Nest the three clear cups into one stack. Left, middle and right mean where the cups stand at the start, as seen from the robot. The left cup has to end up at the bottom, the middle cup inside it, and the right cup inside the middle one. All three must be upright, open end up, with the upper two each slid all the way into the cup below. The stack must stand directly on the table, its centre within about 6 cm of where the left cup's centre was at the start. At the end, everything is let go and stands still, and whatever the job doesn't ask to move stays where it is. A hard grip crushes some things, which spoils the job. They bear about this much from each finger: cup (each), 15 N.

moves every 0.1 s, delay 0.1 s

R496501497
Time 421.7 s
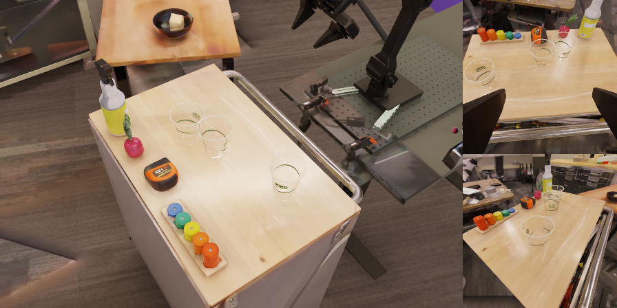C550 R544653475433564462451501587086

R486504490501499500500
R472509480502498500500
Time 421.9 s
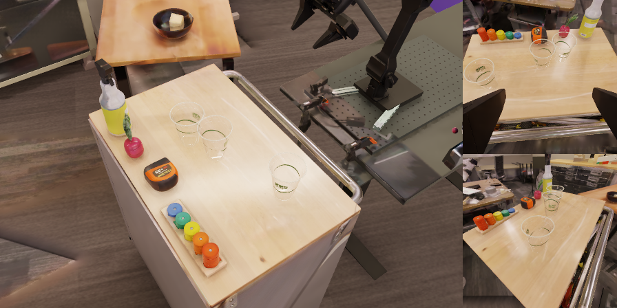C550 R542654474434564462451500587086

R460515470503497500500
R451522463504496500500
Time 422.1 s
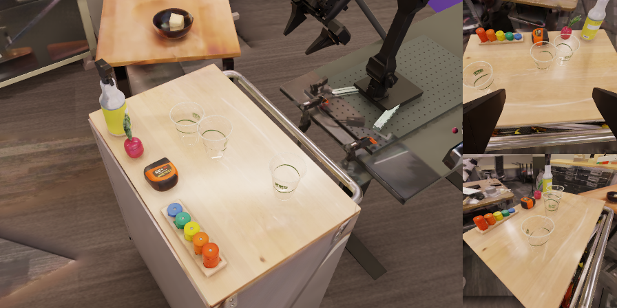C550 R535657468435566462449499586086

R446531458505496501500
R445539455505496501500
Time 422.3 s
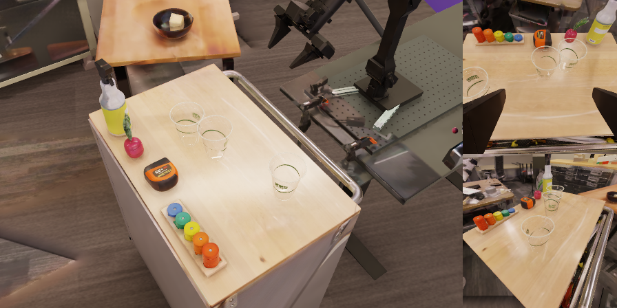C550 R524664460436567462446496584086

R447545455505496501500
R451550457504495500500
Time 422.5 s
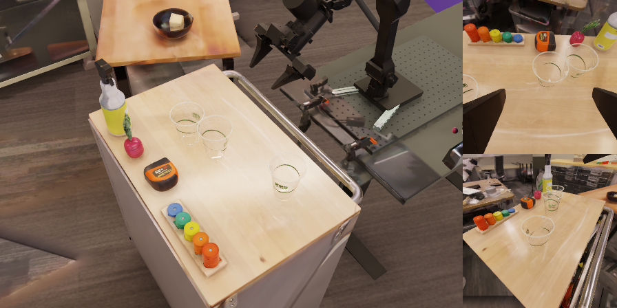C550 R513673450437568463444493582086

R458550462504496500500
R467546468503497500500
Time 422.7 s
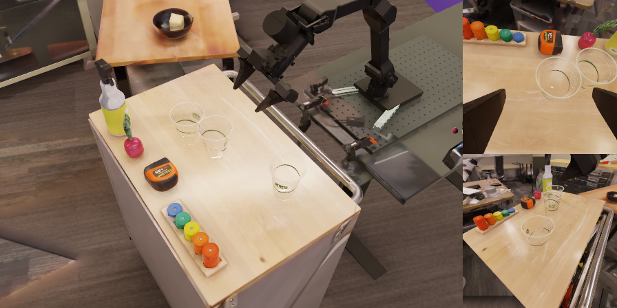C550 R504684443438570463441490580086

R476535476502497501500
R486522486
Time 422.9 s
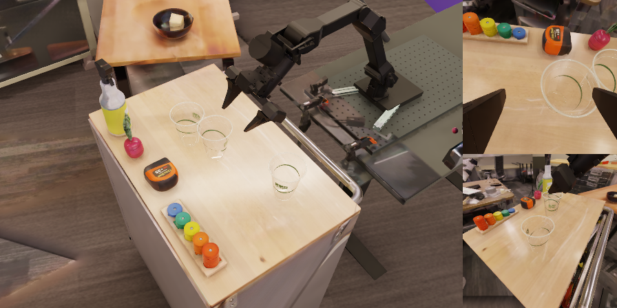C550 R500693437439570463439489579086

R494508495
R499501499
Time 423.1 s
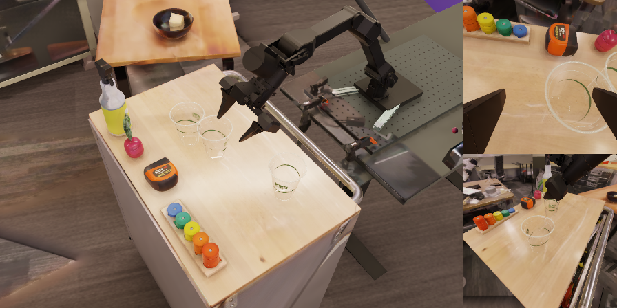C550 R498695436439570463439488578086

R499499500
hold
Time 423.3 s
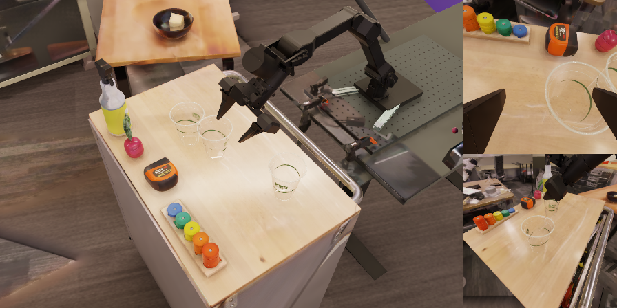C550 R498695436439570463439488578086

hold
hold
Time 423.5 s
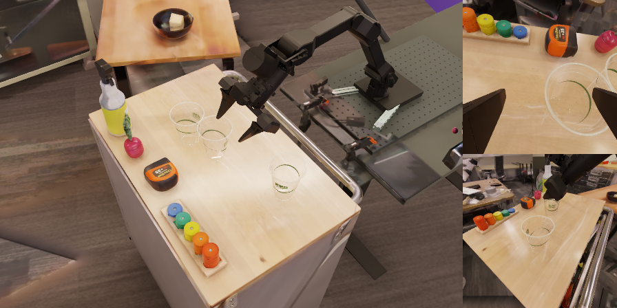C550 R498695436439570463439488578086

hold
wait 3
R498503499501500500460
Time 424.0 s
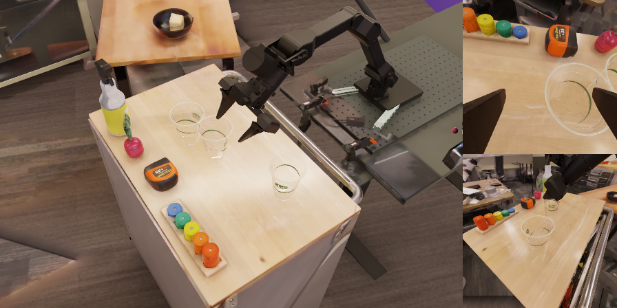C550 R498695436439570463439488578086

R497506498501500500460
R497507498500500500460
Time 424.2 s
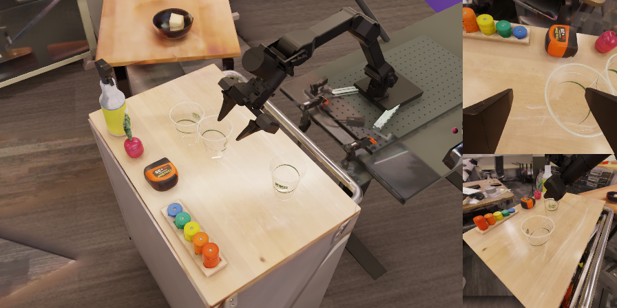C550 R497696436439570463439488578049

R497506499500500500477
R498505499
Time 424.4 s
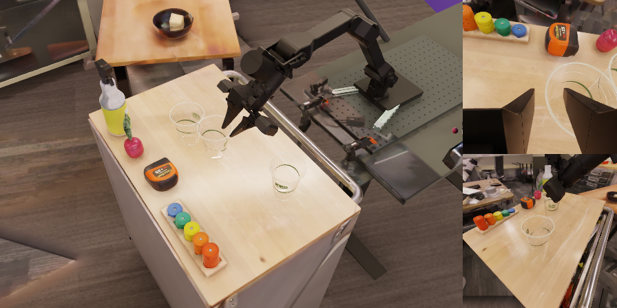C550 R497697435439570463439488578027

R497505499
R497505499
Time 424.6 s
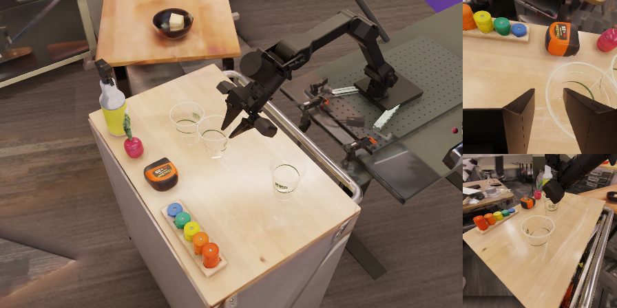C550 R496698435439570463439488578026

R498505499
R498504499
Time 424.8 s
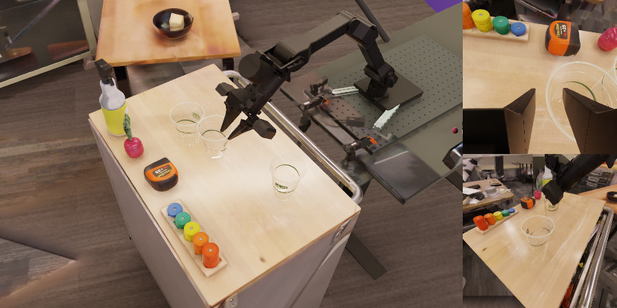C550 R496699435439570463439488578026

R498503500
R498503500
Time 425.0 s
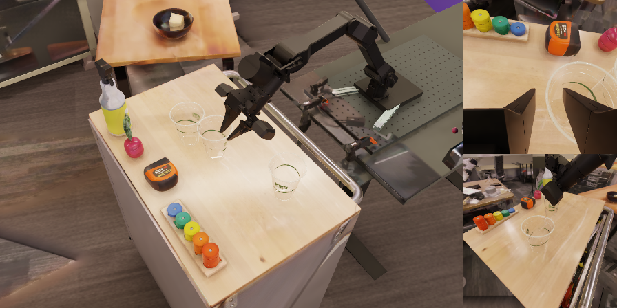C550 R495700435439570463439488578026

R498503499
R498504499
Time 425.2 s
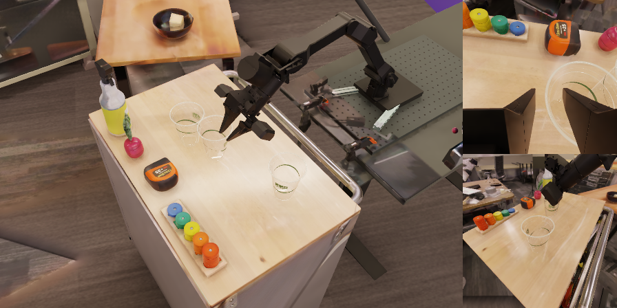C550 R495700435439570464439488578026

R498504499
R498504499
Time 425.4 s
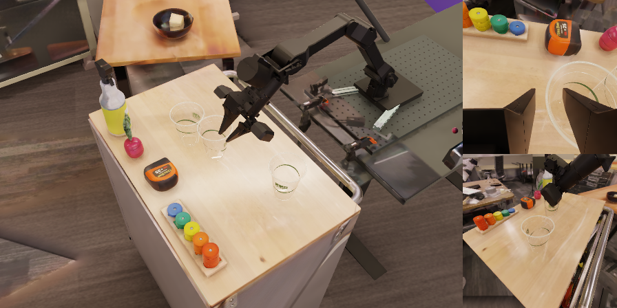C550 R495701435439570463439488578026

R499504499
R499503499
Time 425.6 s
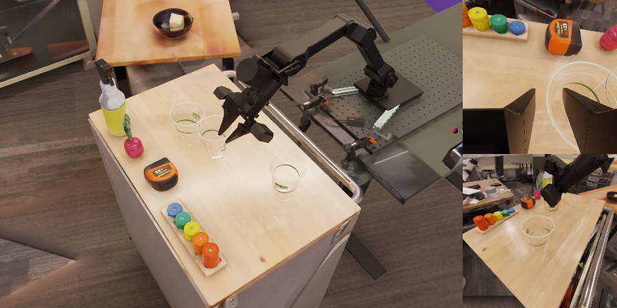C550 R494702434439570463439488578026

R498504499
R498505499
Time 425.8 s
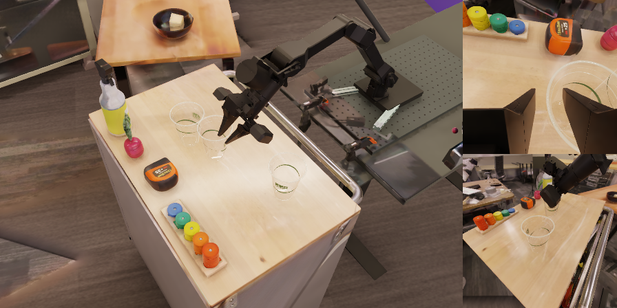C550 R494702434439570464439488578026

R498503500
hold
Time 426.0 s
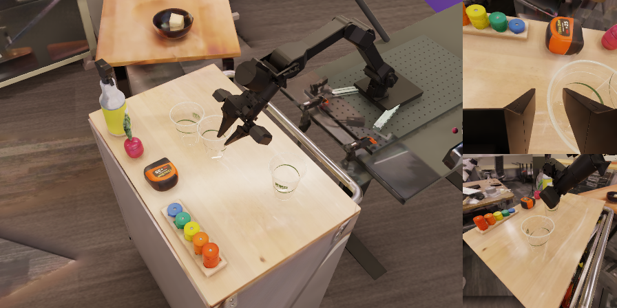C550 R494703434439570464439488578026

hold
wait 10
R500500500500500500480
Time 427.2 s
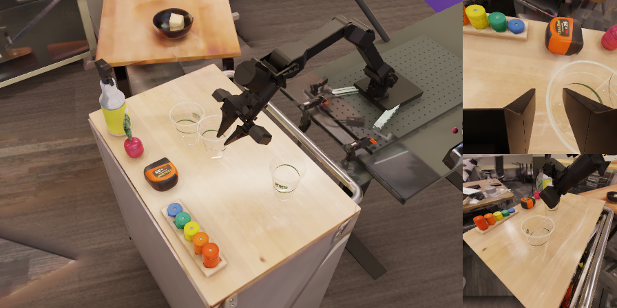C550 R494703434439570464439488578026

R501501500500500500480
R501500499500500500493
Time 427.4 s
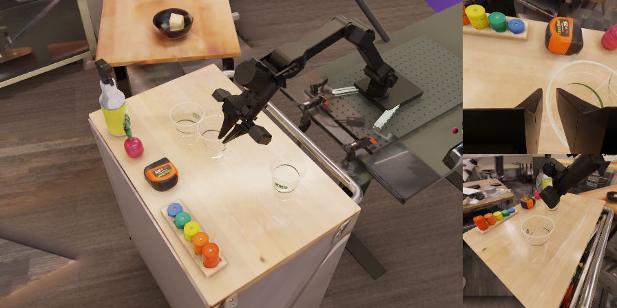C550 R494703434439570464439488578002

hold
hold
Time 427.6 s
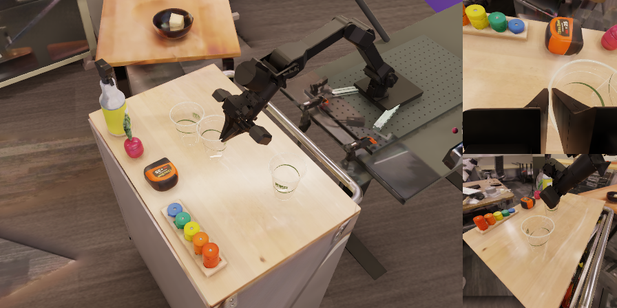C550 R494703434439570463439488578003

hold
hold
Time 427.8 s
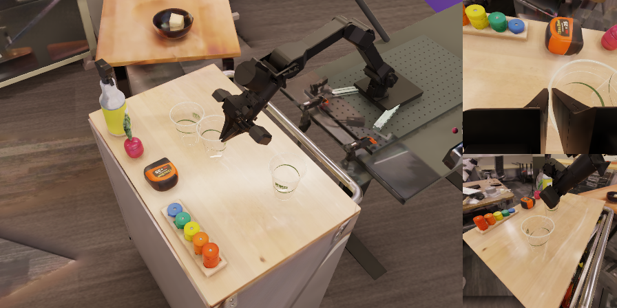C550 R494703434439570464439488578003

hold
R501494501
R502488501499499500500
R504473502498497502500
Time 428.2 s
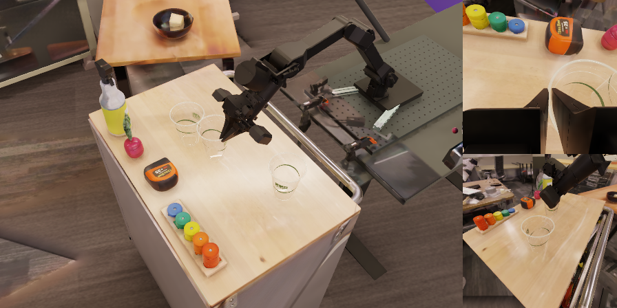C550 R494701434439570463439488578003

R507463501497496503500
R514455498497495504500
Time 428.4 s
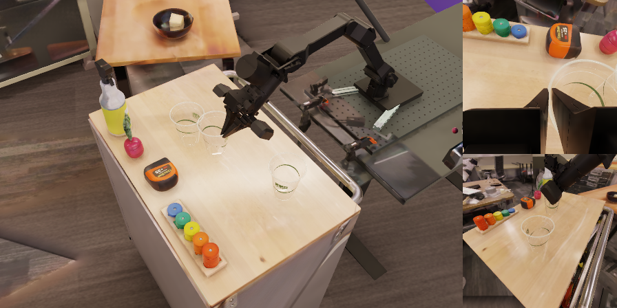C550 R495695434439568460437488577003

R520454494497495504500
R528457487497496503500
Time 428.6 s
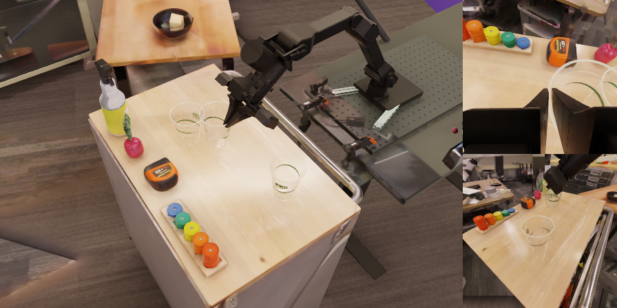C550 R499685433438566457435488575003

R532460483497496503500
R529471484498497502500
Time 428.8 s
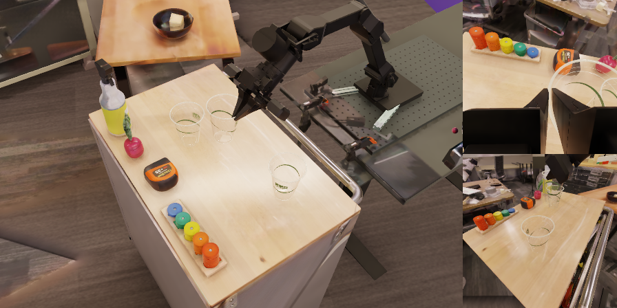C550 R505677430439564454432488573003

R524481487499498502500
R512491494
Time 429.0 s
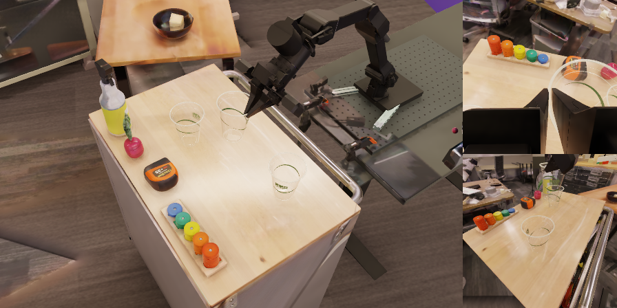C550 R510673427439563452431488572003

R504497498
hold
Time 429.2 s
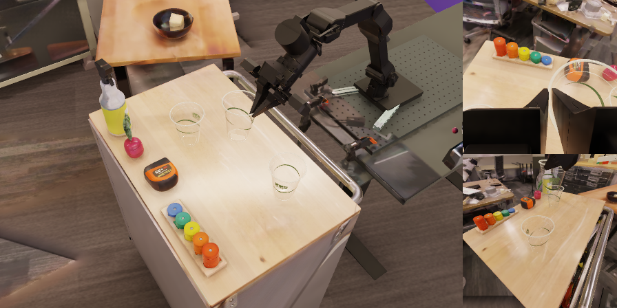C550 R512672426438562452431487571003

hold
hold
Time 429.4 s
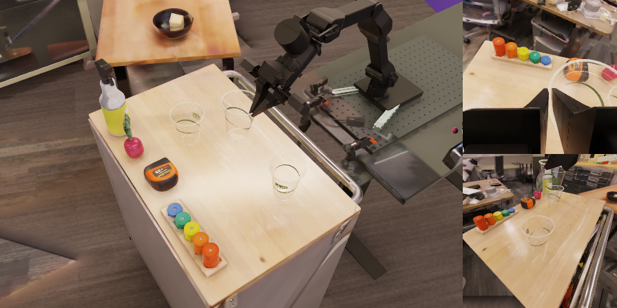C550 R511672426438562452431487572003

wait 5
R518499484500495499500
R559501453503485497500
R595502433506477496500
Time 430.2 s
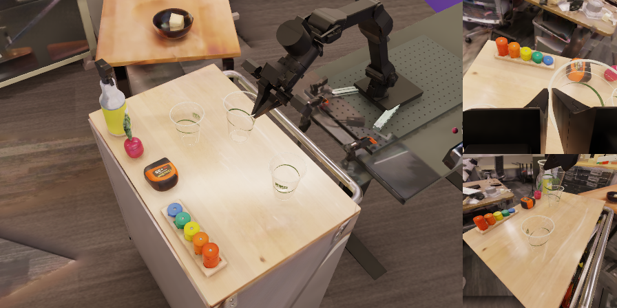C550 R520672419443564448426487566003

R587501446505480497500
R543499477502491499500
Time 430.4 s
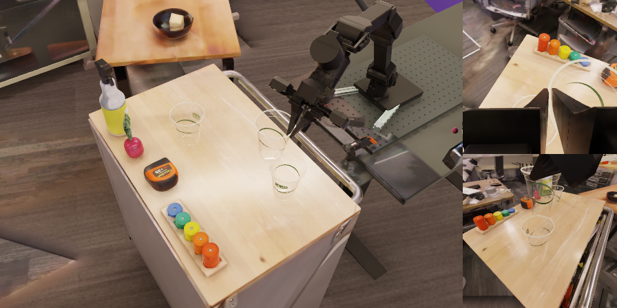C550 R541673405455567442415488551003

R507500498
R498501502
